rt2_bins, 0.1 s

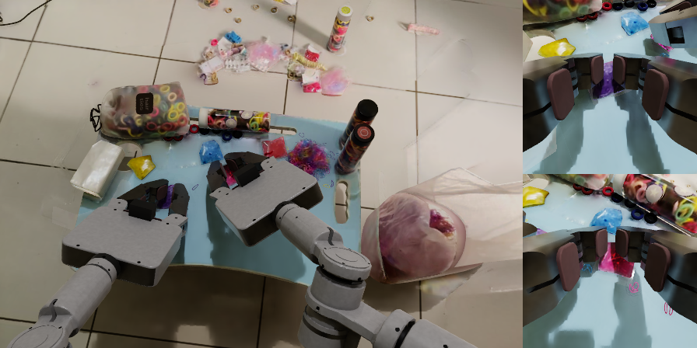R 646 -9 21, 61 36 -70, 51 -86 0, 23. L 591 98 21, 69 -21 -70, -30 -95 -1, 24. Base. Camera 277 -33 884, 37 -6 -93, -3 -100 5

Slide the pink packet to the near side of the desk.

0 128 129 129 128 128 129 197 123 132 128 128 128 128 196 128 128 128
